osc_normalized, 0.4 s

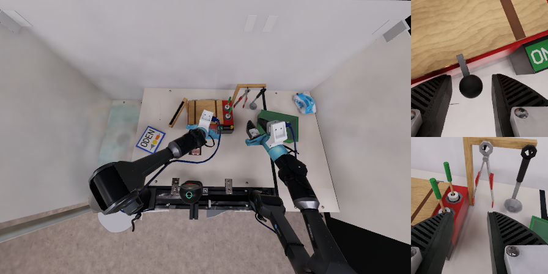R 335 -239 187, 87 25 -42, 27 -96 0, 34. L 342 -22 62, 47 -16 -87, -32 -95 0, 40. Camera 115 -16 691, 28 -1 -96, 2 -100 1

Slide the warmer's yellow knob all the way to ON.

[-0.013, 0.076, -0.172, 0.080, -0.034, 0.024, 0.26, -0.115, 0.125, 0.184, -0.102, 0.063, 0.199, 0.16]
